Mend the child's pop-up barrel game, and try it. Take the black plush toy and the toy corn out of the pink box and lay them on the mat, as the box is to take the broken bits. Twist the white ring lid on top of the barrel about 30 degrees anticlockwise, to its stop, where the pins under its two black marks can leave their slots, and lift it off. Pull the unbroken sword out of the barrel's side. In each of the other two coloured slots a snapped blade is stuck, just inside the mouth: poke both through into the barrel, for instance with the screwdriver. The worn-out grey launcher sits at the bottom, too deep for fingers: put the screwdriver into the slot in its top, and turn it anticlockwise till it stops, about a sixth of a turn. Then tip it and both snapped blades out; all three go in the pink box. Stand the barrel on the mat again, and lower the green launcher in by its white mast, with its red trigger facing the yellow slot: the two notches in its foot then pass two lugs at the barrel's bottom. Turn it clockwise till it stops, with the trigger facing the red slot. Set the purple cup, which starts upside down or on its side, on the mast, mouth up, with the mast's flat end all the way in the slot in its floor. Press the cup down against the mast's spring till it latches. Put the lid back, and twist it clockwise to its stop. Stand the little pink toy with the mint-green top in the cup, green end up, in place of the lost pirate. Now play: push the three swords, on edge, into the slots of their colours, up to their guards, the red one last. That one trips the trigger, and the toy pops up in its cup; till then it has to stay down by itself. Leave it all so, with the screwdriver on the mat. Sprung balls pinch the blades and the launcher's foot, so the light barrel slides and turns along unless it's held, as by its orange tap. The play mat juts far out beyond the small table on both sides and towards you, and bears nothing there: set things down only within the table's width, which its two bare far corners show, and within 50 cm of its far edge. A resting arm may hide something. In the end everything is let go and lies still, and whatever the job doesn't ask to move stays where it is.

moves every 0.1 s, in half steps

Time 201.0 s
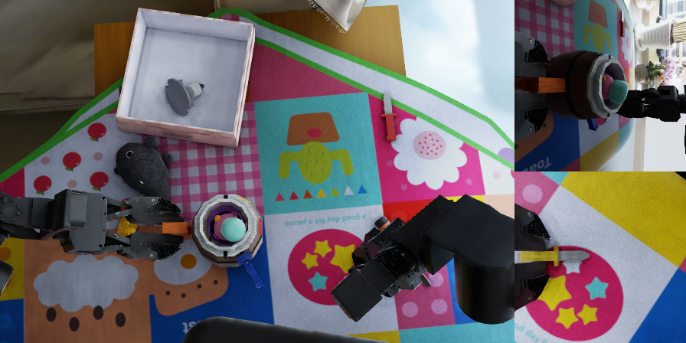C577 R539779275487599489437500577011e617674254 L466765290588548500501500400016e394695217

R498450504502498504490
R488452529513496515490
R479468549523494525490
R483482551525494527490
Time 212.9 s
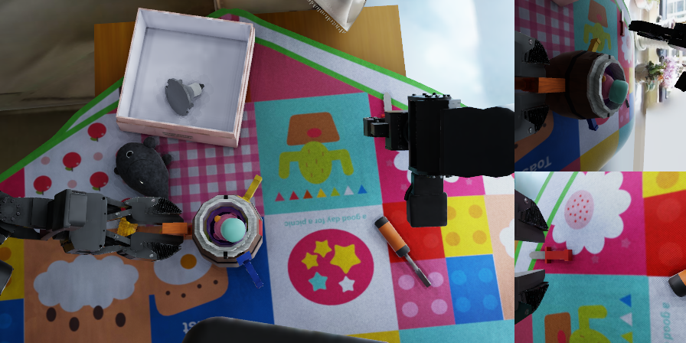C577 R550772334499594534400500496033e609670267 L466765290588548500500500400016e394695217

R502524502
R498524504
R500524502
R502520500
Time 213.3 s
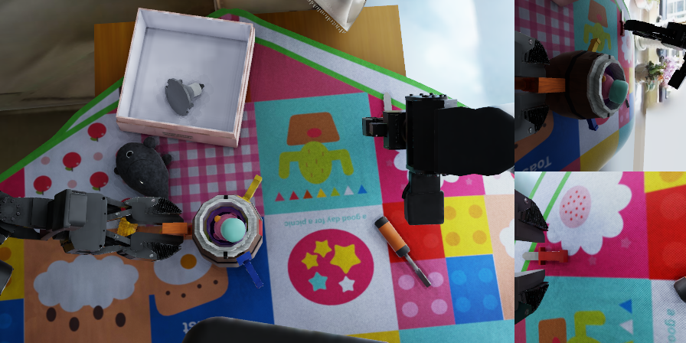C577 R550776336499594534400500496033e607672268 L466765290588548500500500400016e394695217

R500514498
R498512500
R500514500
R500518500
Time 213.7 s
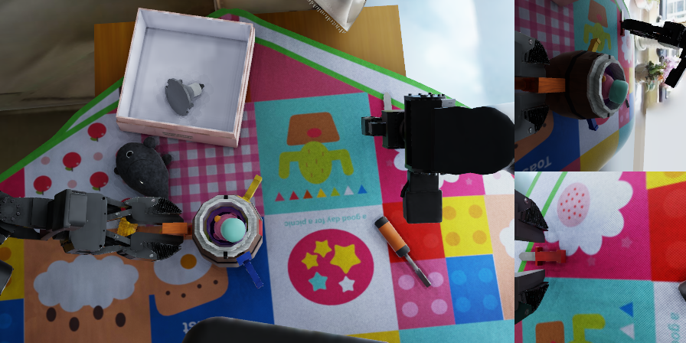C577 R550778337499594534400500496033e606673268 L466765290588548500500500400016e394695217

R500516498
R498510498
R500506498
R498504496500500500467
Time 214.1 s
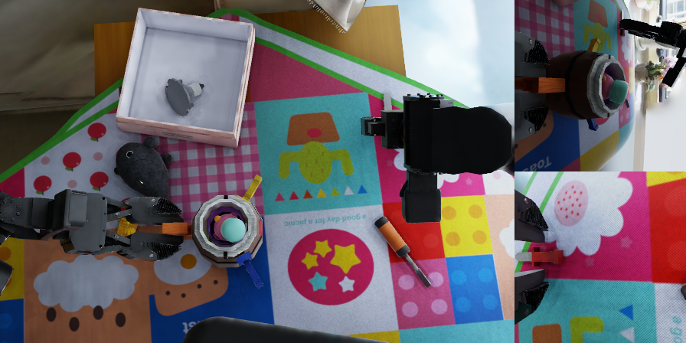C577 R550779337499594534400500496033e605673269 L466765290588548500500500400016e394695217

R498504496500500500467
R498504494498500500476
R498504494498500500490
R498504496498500500490
R498504496498500500490
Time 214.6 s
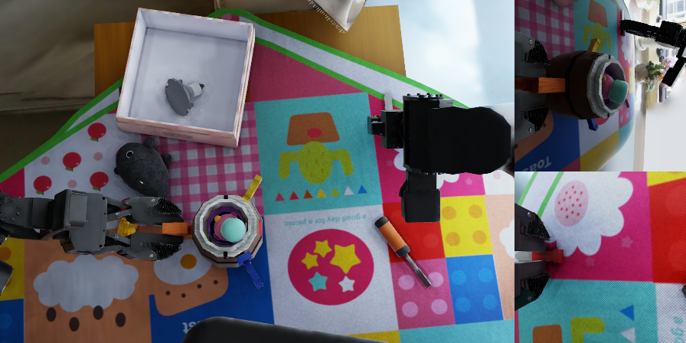C577 R550779337499594535400500496011e606673269 L466765290588548500500500400016e394695217

R498504496
R500504494
R500504494
R498504494
R498476494502496498490
R498450492504494496490
R492452494513486489490
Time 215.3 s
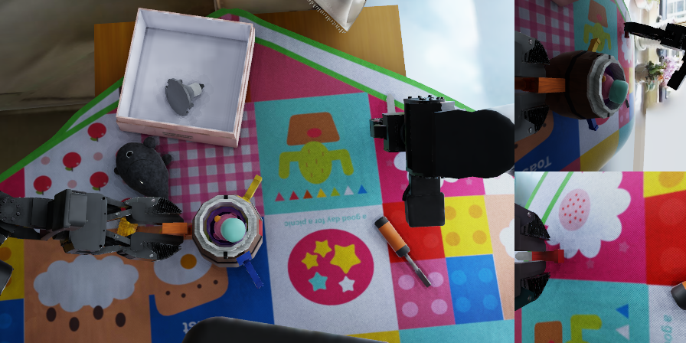C577 R550774336501593537400504493011e607672268 L466765290588548500500500400016e394695217

R486466495521480481490
R481484483523478481490
R481492477521478481490
R480498467519478479490
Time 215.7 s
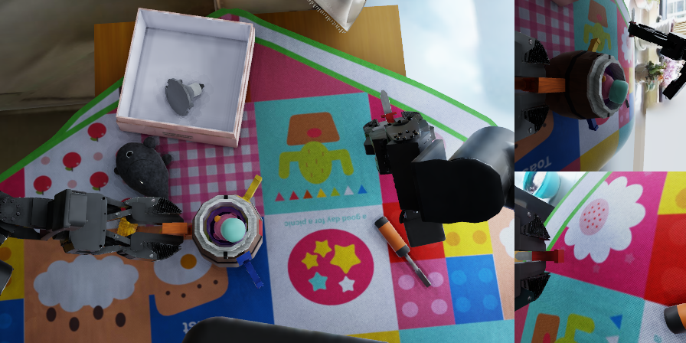C577 R548770335507586551404519481011e608672267 L466765290588548500500500400016e394695217

R474496467521478479490
R468498460521476481490
R468500458519476481490
R468502454519478479490
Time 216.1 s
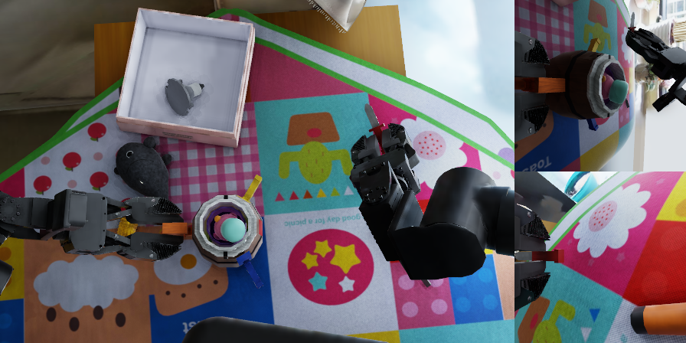C577 R543768328511573568414541470011e606677266 L466765290588548500500500400016e394695217

R466500452519478479490
R465504448519476479490
R465502450519476479490
R465504448519478479490
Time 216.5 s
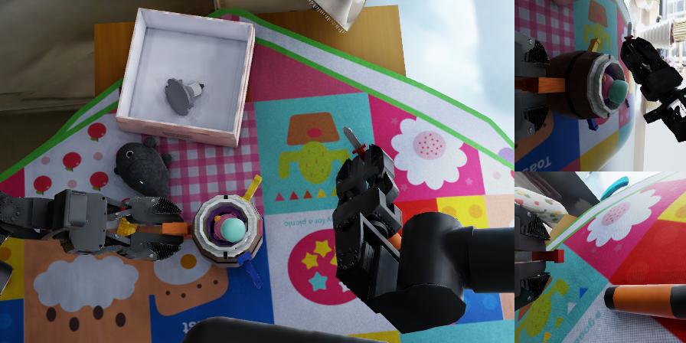C577 R536768320509559580427559465011e601683266 L466765290588548500500500400016e394695217

R465502450521478479490e473540487
R467504448519478479490e471542484
R469506448519478477490
R467504450521478477490
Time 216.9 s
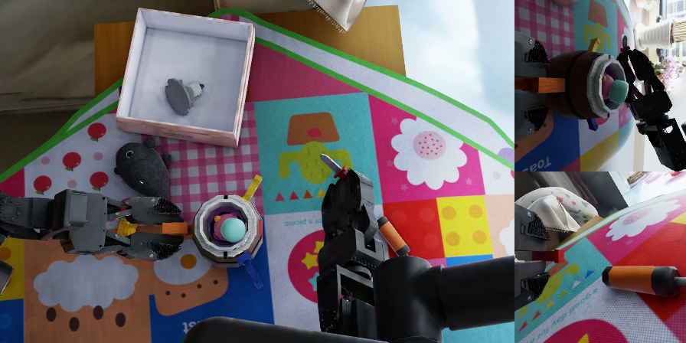C577 R528767310504543590443575466011e595690264 L466765290588548500500500400016e394695217

R469506450519478477490
R470506452519478477490
R472502456521478477490e478538467
R472502458521478477490e484538459
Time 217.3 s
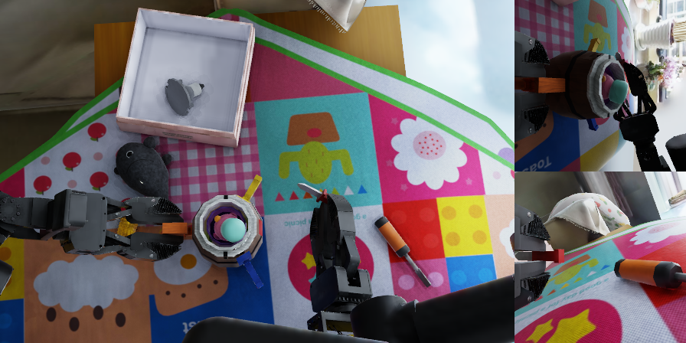C577 R522767301494528596462588471011e588697260 L466765290588548500500500400016e394695217

R476506459519480479490
R476502467521480479490
R482502471519480479490
R489502479513486487490e502518468
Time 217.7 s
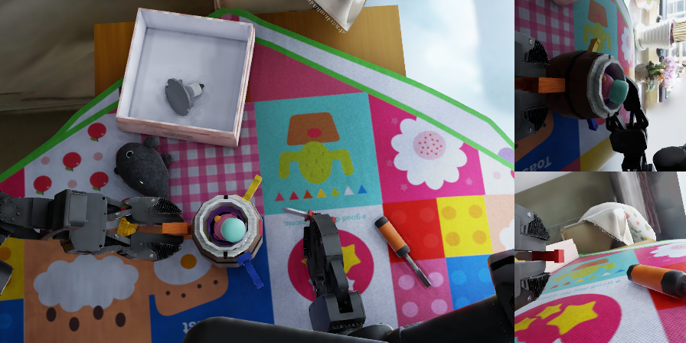C577 R517766295483516597478596480011e584701256 L466765290588548500500500400016e394695217

R491502483513488489490e508518462
R497504484513490487490
R493502488513488487490
R494500492509492490490
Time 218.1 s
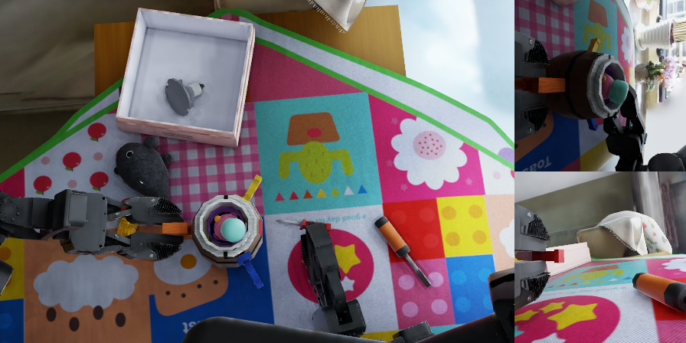C577 R515767292476510597488598487011e584704252 L466765290588548500500500400016e394695217

R494498492511490489490e507510474
R492496492517486485490e507510472
R503506488511490487490
R498502492509490488490
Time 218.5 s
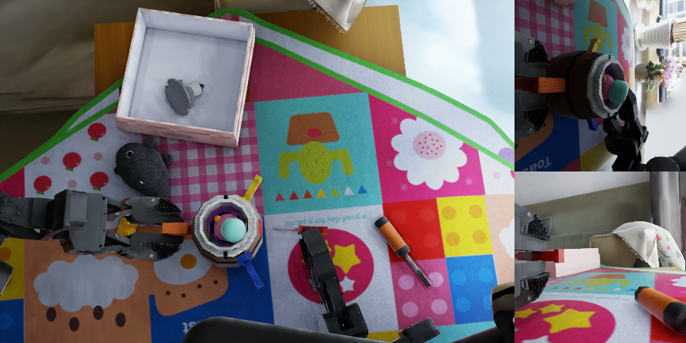C577 R514766291469504595497600495011e584705249 L466765290588548500500500400016e394695217

R494500494511490489490
R496498500508494494490
Re504502494
Re506500494
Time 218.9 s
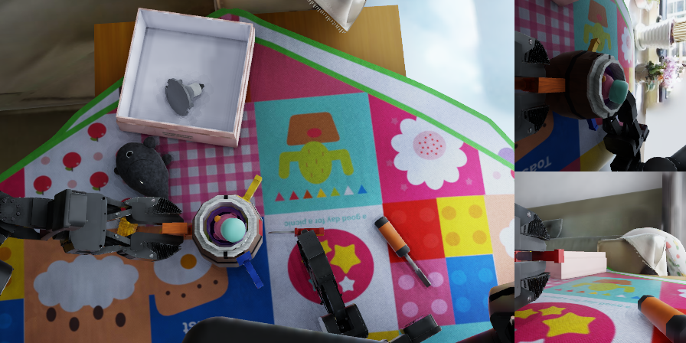C577 R513766290464500593501600500011e584705249 L466765290588548500500500400016e394695217

R504502500
hold
hold
hold
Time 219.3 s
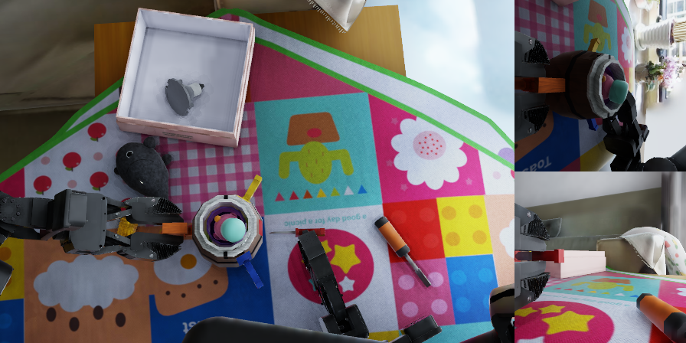C577 R513766290465501594501600500011e584705248 L466765290588548500500500400016e394695217

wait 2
R496498502
R490498503
R486500503
R484500503
R484500501
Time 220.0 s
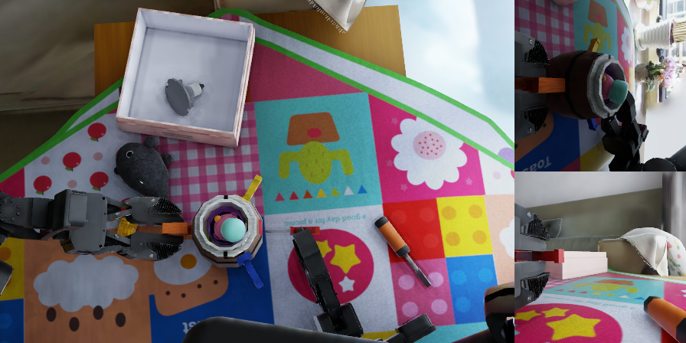C577 R511766290465500594501600500011e582706249 L466765290588548500500500400016e394695217

R484500499
R484502499
R488502499
R486502499
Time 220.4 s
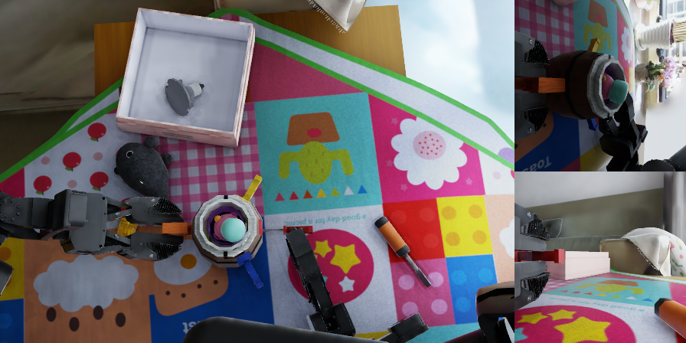C577 R508766291465500594501600500011e580707248 L466765290588548500500500400016e394695217

R484502497
R482500499
R484500499
R484500497
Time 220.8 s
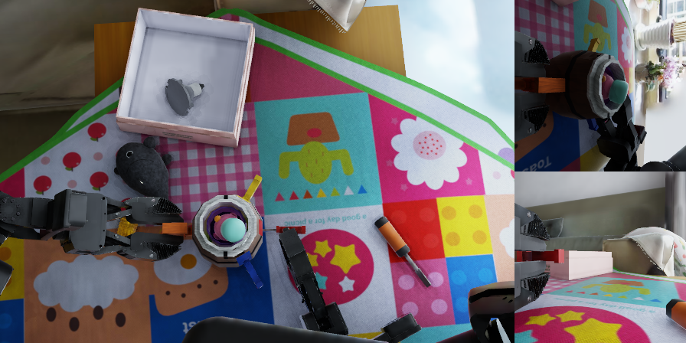C577 R506766291465500594501600500011e578707248 L466765290588548500500500400016e394695217

R482500497
R482500499
R484500499
R484500499
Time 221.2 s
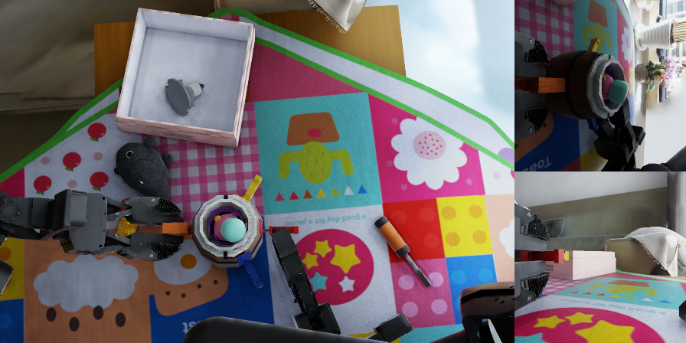C577 R503766291465500594501600500011e576708248 L466765290588548500500500400016e394695217

R482500499
R482500499
R486500499
R492500498
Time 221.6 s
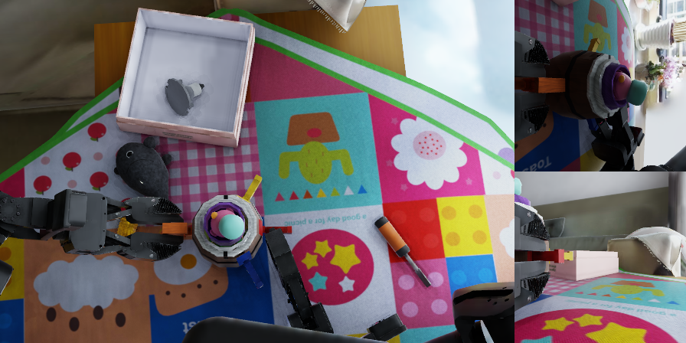C577 R501766291465500594501600500011e574709248 L466765290588548500500500400016e394695217

R494500498
R494500498
R494500498
R494500498
R494500498
R494500498
R494500498
R494500498498500500514 L500500502502500500521
